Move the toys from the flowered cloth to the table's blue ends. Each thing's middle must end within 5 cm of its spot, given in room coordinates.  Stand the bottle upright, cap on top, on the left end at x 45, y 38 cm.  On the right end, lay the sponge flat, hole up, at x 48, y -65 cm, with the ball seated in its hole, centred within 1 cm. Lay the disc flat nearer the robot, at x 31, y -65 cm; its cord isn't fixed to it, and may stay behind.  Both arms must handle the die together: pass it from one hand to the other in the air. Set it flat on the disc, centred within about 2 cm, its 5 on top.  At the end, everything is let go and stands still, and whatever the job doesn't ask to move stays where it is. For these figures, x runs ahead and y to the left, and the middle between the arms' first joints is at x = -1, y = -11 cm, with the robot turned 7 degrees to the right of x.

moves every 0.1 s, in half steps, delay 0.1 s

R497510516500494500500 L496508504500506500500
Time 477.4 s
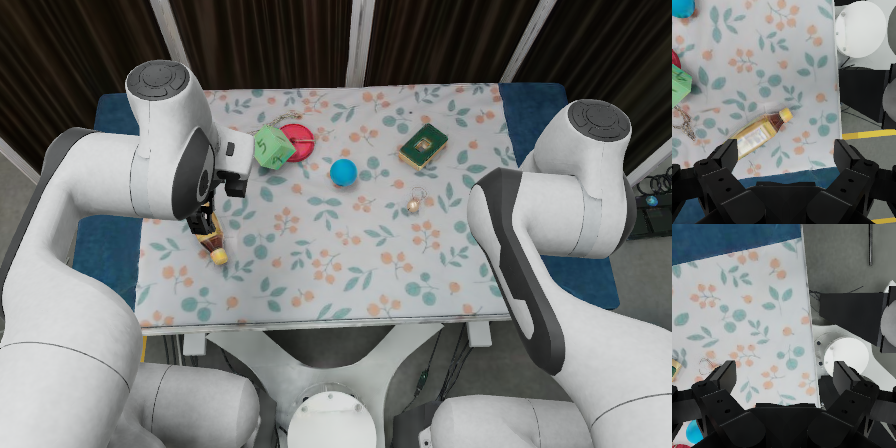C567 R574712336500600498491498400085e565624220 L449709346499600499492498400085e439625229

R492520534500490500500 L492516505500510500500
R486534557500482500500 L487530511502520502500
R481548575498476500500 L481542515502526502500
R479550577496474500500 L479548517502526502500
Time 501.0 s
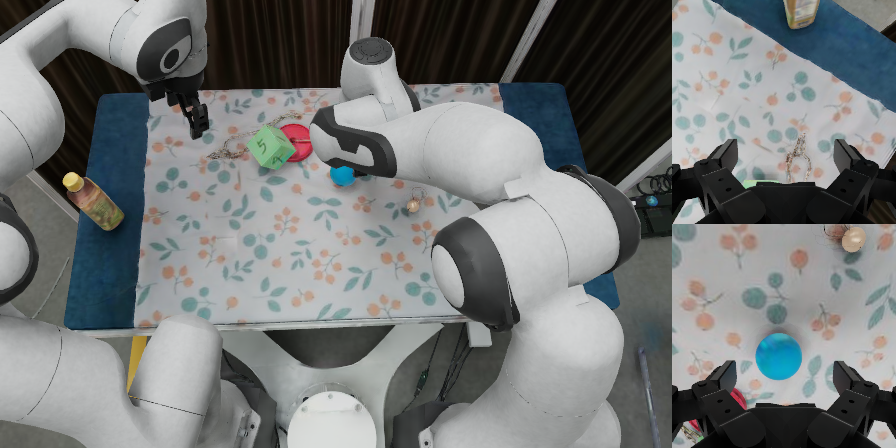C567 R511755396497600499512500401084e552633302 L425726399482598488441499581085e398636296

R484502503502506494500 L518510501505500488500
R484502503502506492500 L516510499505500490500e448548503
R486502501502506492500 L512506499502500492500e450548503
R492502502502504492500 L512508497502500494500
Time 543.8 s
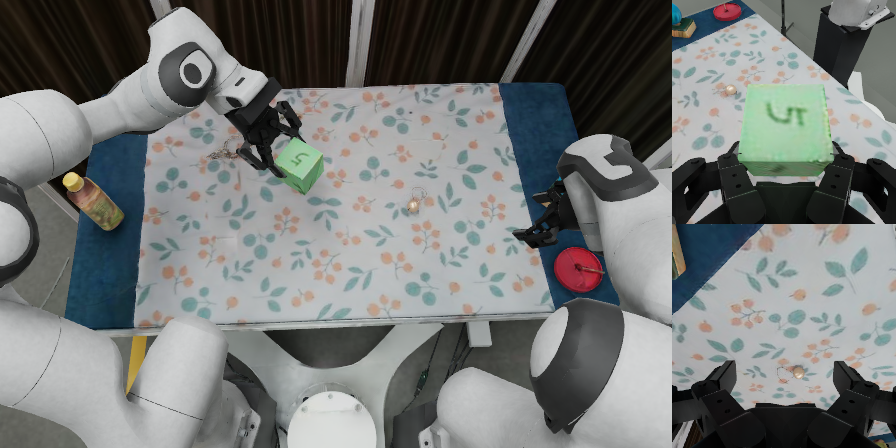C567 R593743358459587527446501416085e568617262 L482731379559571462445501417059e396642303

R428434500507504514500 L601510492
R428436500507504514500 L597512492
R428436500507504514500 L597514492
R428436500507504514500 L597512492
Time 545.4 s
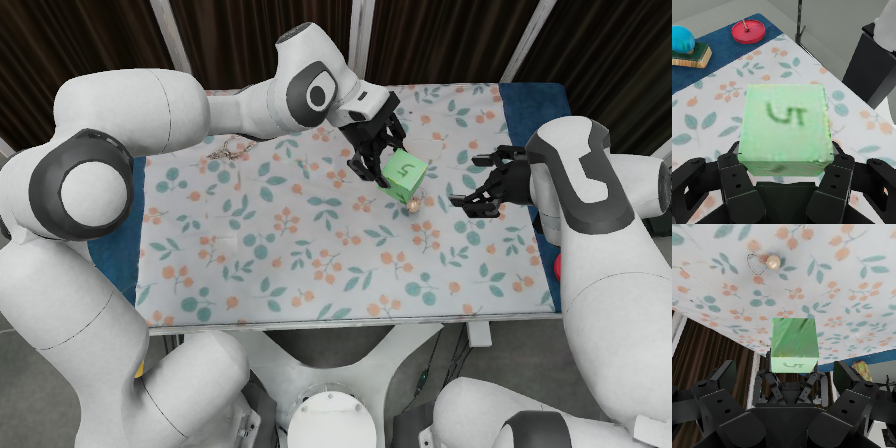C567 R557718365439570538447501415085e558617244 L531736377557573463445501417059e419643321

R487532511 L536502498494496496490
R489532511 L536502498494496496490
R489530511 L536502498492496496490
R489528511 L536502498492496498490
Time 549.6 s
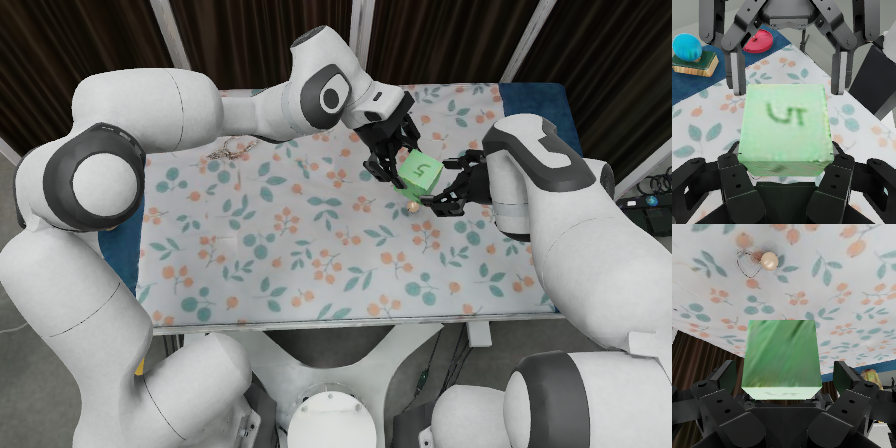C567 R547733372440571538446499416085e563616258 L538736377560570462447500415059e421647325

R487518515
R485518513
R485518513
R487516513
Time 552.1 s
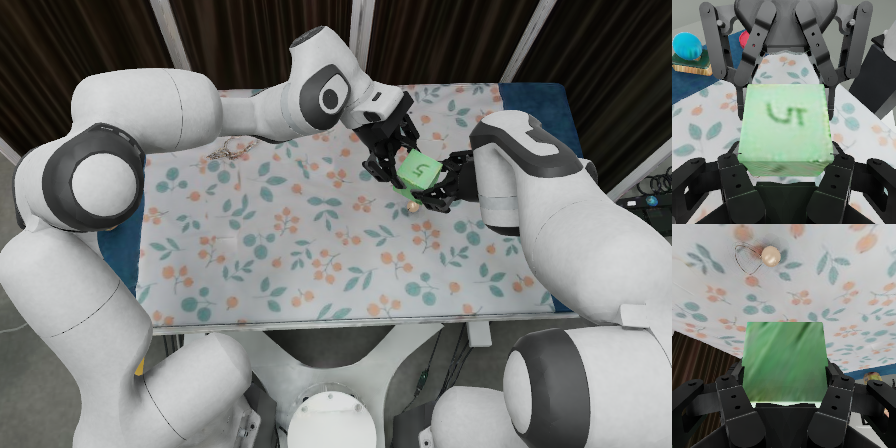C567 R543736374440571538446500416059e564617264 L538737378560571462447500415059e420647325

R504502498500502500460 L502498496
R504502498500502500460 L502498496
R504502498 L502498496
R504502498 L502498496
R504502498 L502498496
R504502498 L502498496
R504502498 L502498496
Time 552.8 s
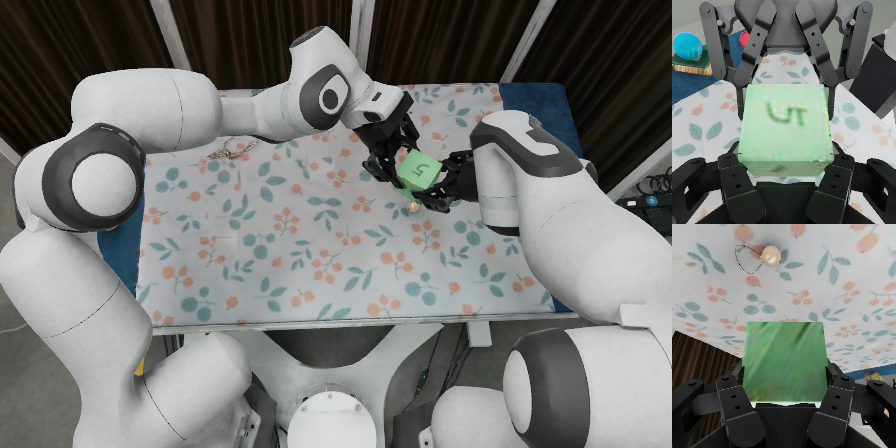C567 R543737374440570539446501416059e564617264 L538737378560571462447500415059e420647325

R504502498 L502498496
R504500498 L502498496
R504500498 L502498496
L502496496
L502496496
L502496498
L502496498
L502496496500502500526
L502496498500502500526
L502496498500502500526
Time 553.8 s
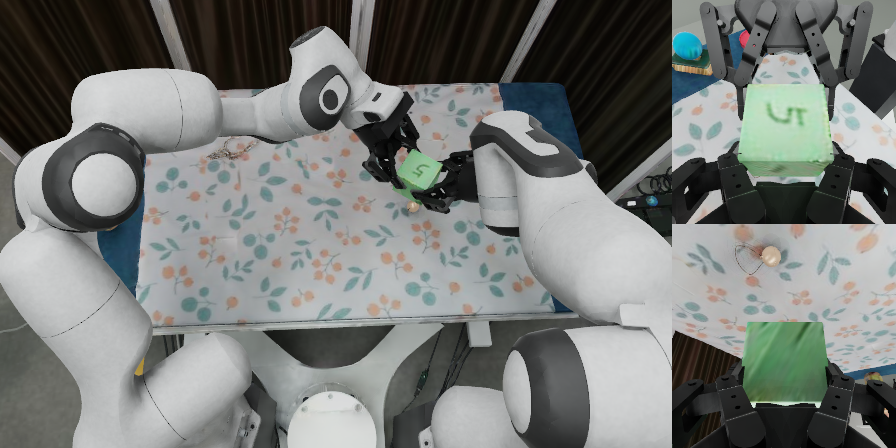C567 R543737375440570539446501416059e564617264 L538737378560571462447500415062e421647325

L500498498500502500519
L496502502500500502510
R494498496 L494504504
R494498496 L494504506
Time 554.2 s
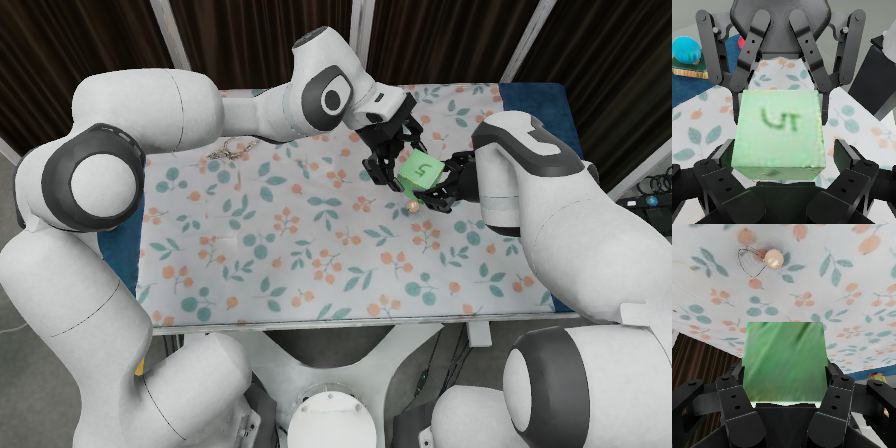C567 R544737375441571539445501416059e564617264 L539736377560571462446500416085e421647325

R494498496 L494504506
R494498496 L494504506
R494498496 L494502506
R494498496 L494502506
R494498498 L494502506
R496498498 L494502506
R515500491 L481490513
R535502484 L471478520
R562504476 L462468526
R584506469 L460458528
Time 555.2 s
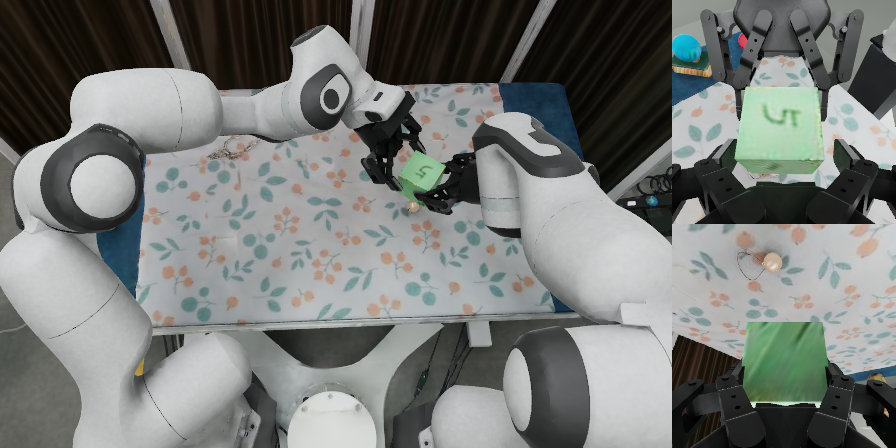C567 R546738374441571539445500417059e564617264 L538735377559571462447500415084e420646324

R588504465 L464458526
R592502464 L467458522
R589502461 L469460520
R589500459 L471460520
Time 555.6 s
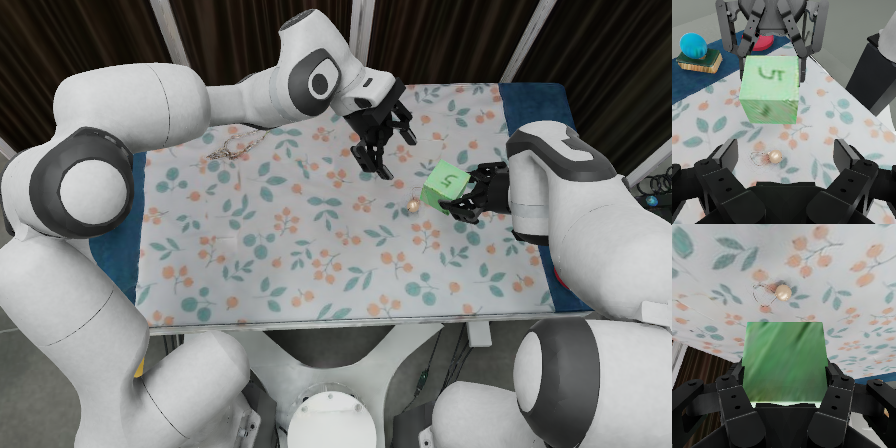C567 R559740370442571539444500417059e566617264 L533730381559572463447500415084e419644322

R589502459 L469460520
R591502459 L469460522
R591502459 L469460522
R591506461 L477470517
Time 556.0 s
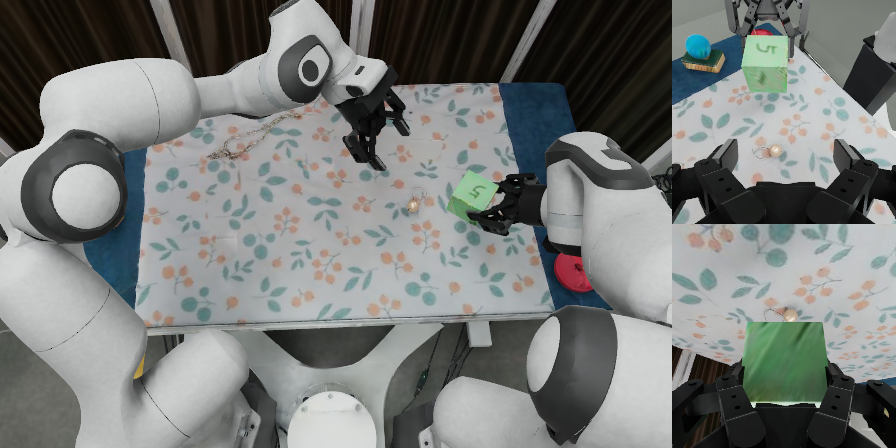C567 R573741365442571539444500417059e569617263 L529725383559572463447499415084e418643320

R590508463 L485480511
R590510465 L492488505
R592512468 L496490504
R596512472500494502490 L496492504
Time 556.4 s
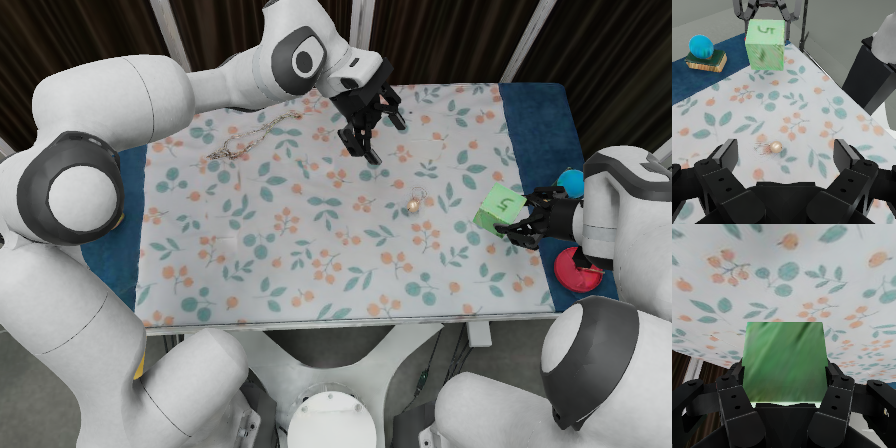C567 R586742359442571540444501417059e572617263 L527723384559572463447499415084e417642319

R598512474500494502490 L496494504
R600514474 L496496504
R602514474 L496498502
R600516474 L496498502
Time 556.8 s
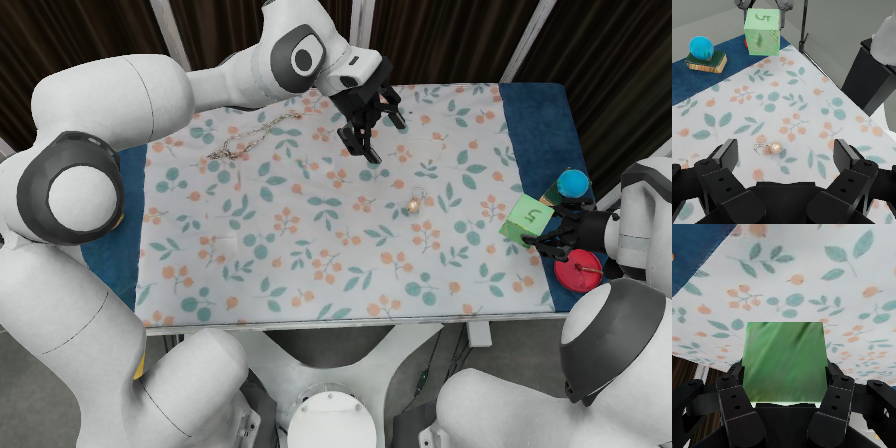C567 R599744354442571540444501417059e576617265 L527722385559572462447499415084e417642319

R602516474 L496498502
R602516472 L496498502
R602516472500494502490 L498498502
R602518470500494502490 L498498502
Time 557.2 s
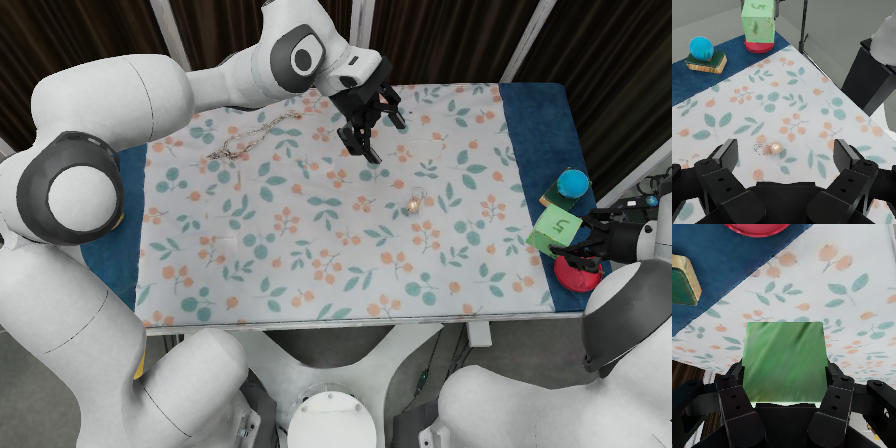C567 R613745350442571540444501417059e581619269 L527722385559572462447499415084e417642319

R604522470498494502490
R602524470498494502490
R594542472498494502490
R586558473498494502490
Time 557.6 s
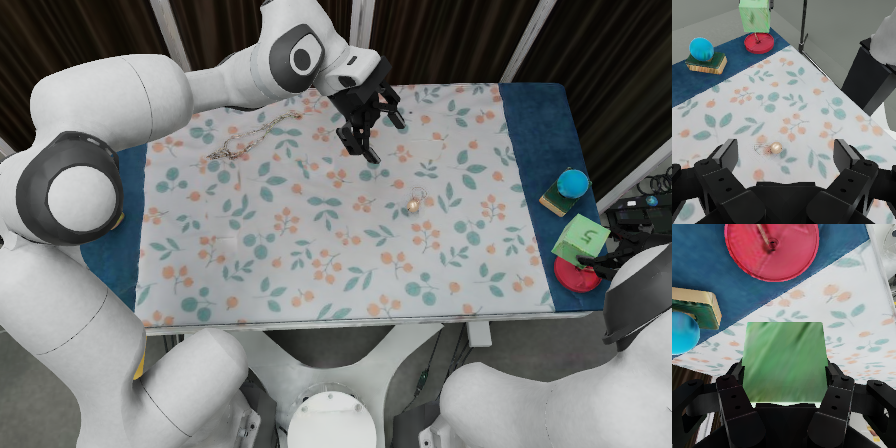C567 R626748345442571540444501417059e588621273 L526722385559571462447500415084e417642319

R574568476498494502490
R553574483498492502490
R535570492500494502490
R520562499500494502490
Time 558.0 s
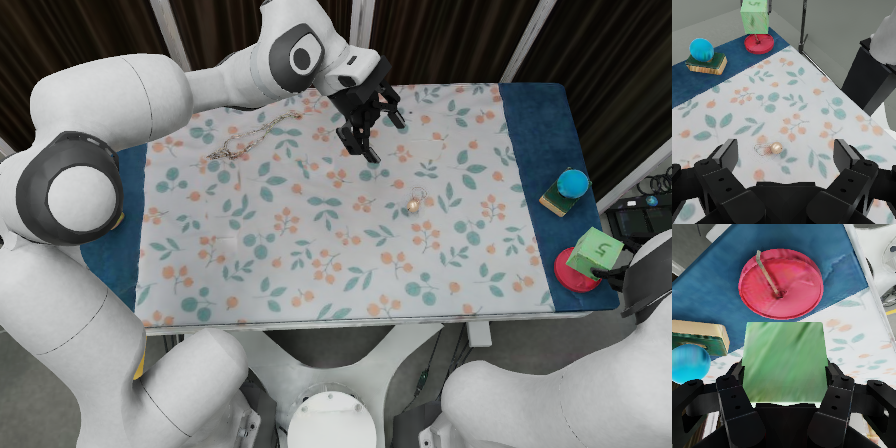C567 R635756342442571539444500417059e595626279 L526722385559571462447500415084e417642319

R516546503
R516538507
R518532507
R517528509
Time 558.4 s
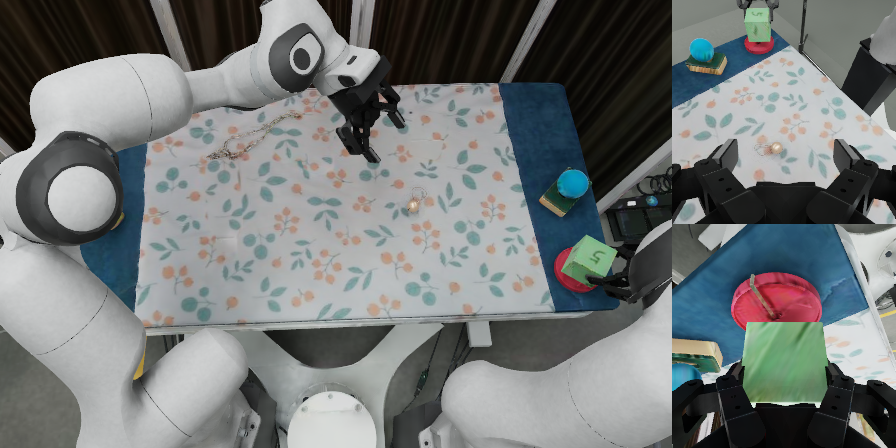C567 R635763341440571537446499416059e600629284 L526722385559571462447500415084e417642319

R518522507
R516524507
R516524507
R516526507
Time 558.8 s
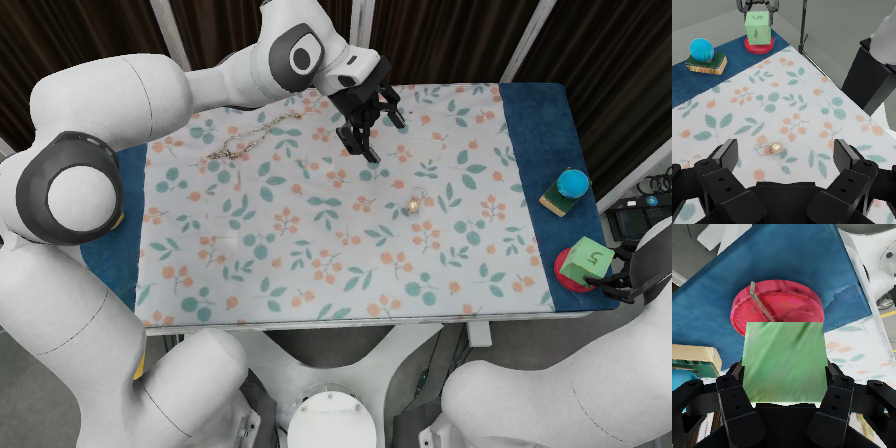C567 R635766341440571537446499416059e601630285 L526722385559571462447500415084e417642319

R516526505
R518522505
R518516505
R518512505
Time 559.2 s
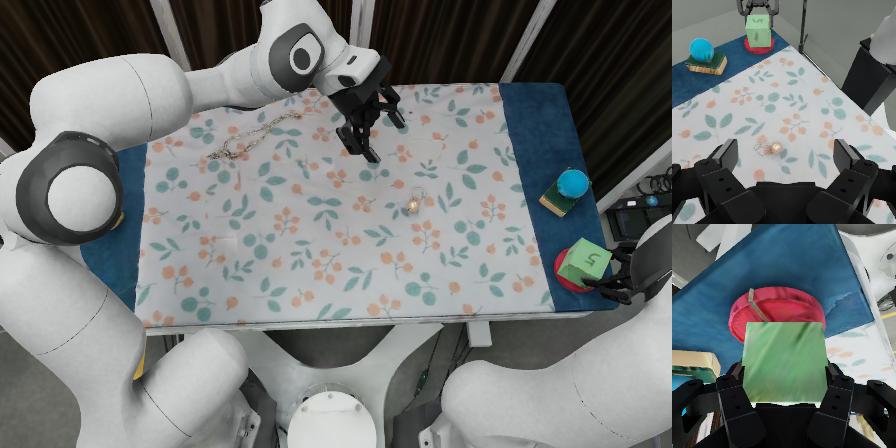C567 R635768341440571537446499416059e602631287 L526722385559571462447500415084e417642319

R518510507
R516508505
R516508505
R516508505
R516508505
R516508505
R514508505
R510506503
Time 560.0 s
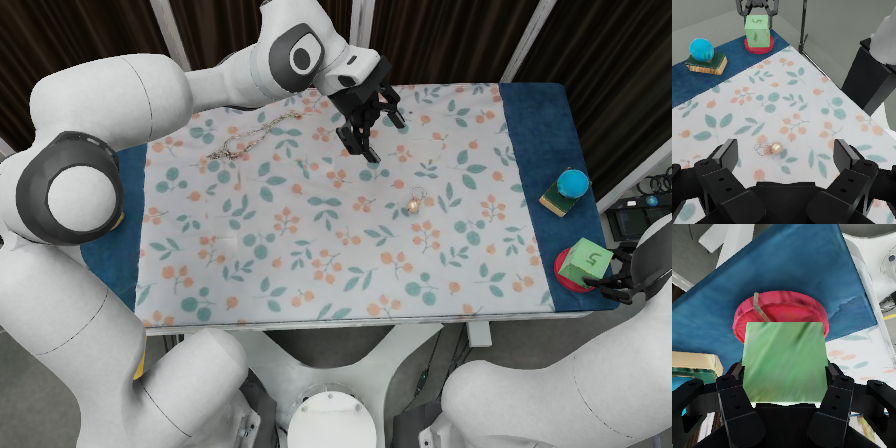C567 R636768342440571538446500416059e602632287 L526722385559571462447500415084e417642319

R506504500
R502502500
hold
hold
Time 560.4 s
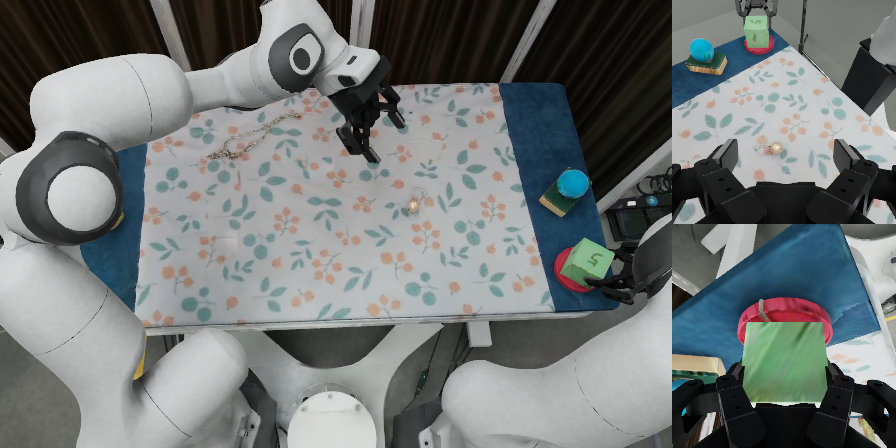C567 R637769342441571538446500416059e603633288 L526722385559571462447500415084e417642319

hold
R498500500500500500526
R498500500500500500526
R498500500500500500526
R498500500500500500519
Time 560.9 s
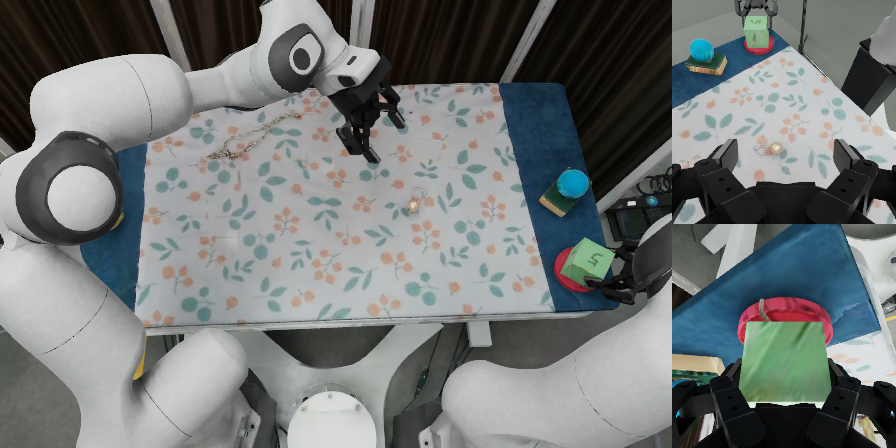C567 R637769342441571538446500416070e603633288 L526722385559571462447500415084e417642319

R500500500500500500510
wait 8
R513484491
R525468482
R548440467
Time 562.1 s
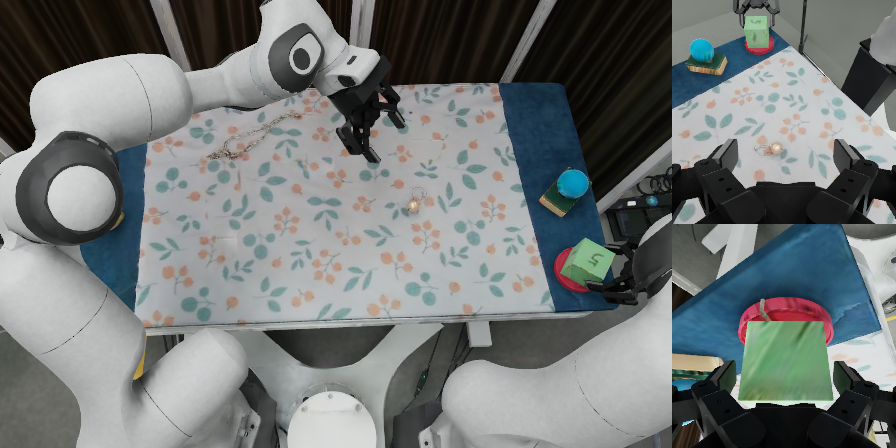C567 R638769342441571538446501416085e603633287 L526722385559571462447500415084e417642319

R563414452
R565402446
R559402448
R532428462
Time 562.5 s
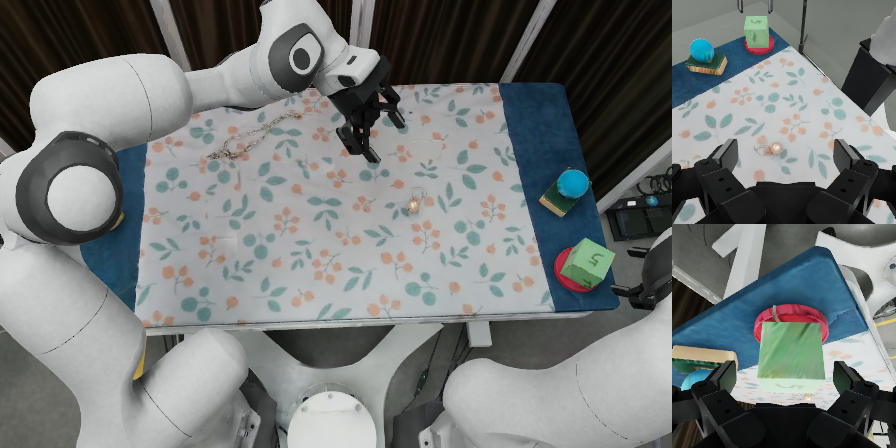C567 R648761337442571540446503416085e604631284 L526722385559571462447500415084e417642319

R507454476494498506500
R491476487494498506500
R485486491494498506500
R485488491494498506500
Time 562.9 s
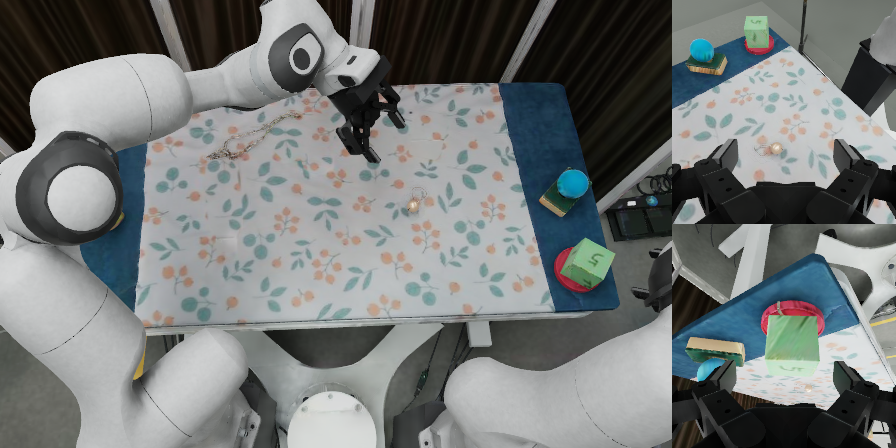C567 R652755334442571541445504416085e604630281 L526722385559571462447500415084e417642319

R485490489494498504500
R485490489494498504500
R487490489494498504500
R487490489494498504500
R487490489494498504500
R487490489494498504500
R485490489494498504500
R487490491494498504500
R490488495
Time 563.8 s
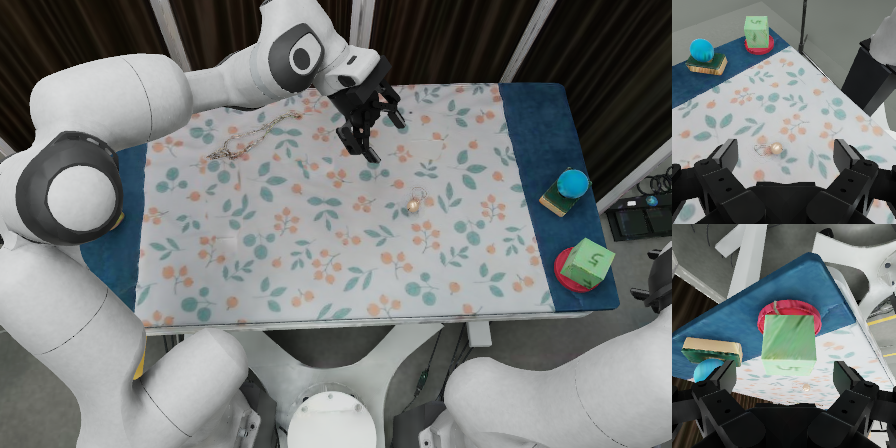C567 R652755334441570540446502416085e604630281 L526722385559571462447500415084e417642319

R492488496
R492488498
R494490498
R494490498
R494490498
R494490498
R494490498
R494490498
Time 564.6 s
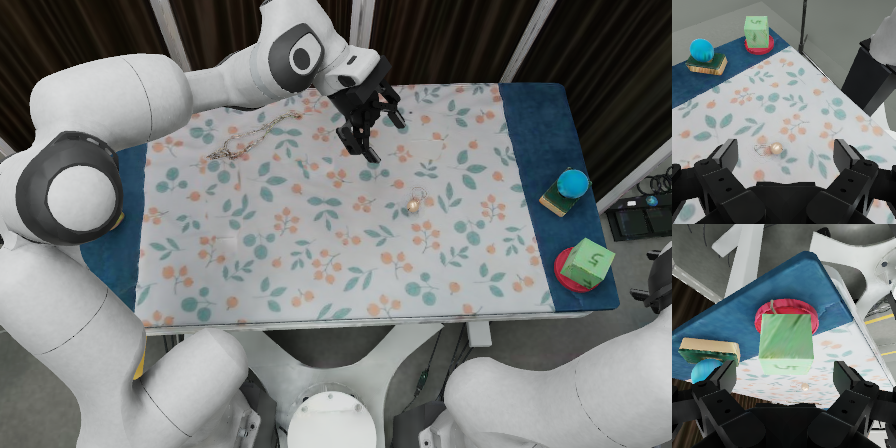C567 R651754333441570539446501416085e603630281 L526722385559571462447500415084e417642319

R496492498
R496496498
R498500498
R496502496
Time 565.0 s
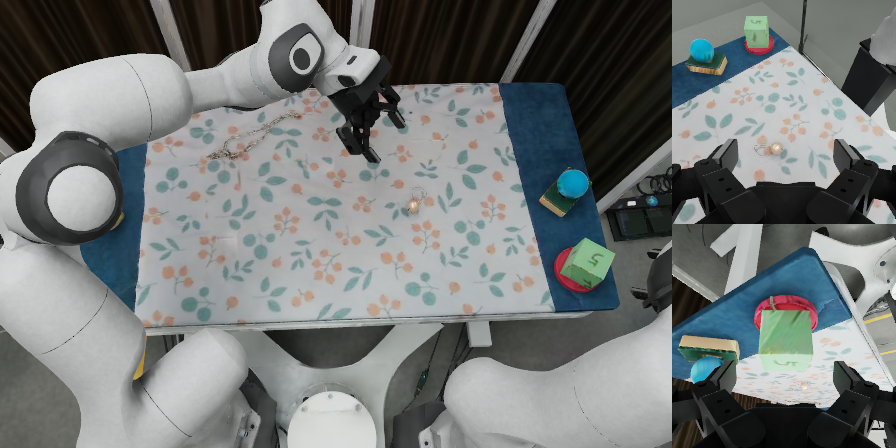C567 R651753334441571538446501416085e603629280 L526722385559571462447500415084e417642319

R496502496
R496502496
R496502496
R496502496
R496502496
R496502498
hold
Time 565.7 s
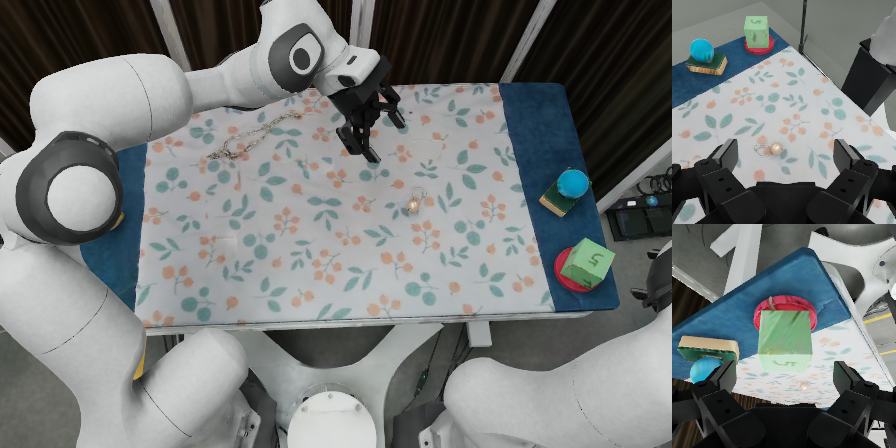C567 R651753333440571538446500416085e603629280 L526722385559571462447500415084e417642319

hold
hold
hold
hold
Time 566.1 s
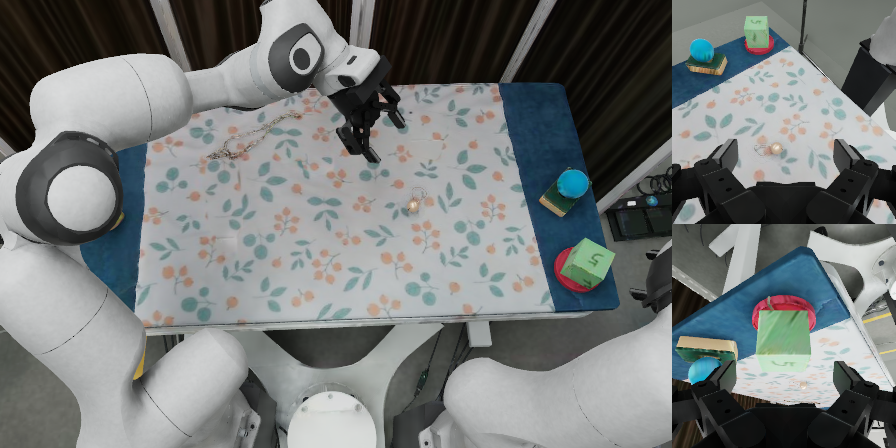C567 R650753333440571538446500416085e603629280 L526722385559571462447500415084e417642319

done
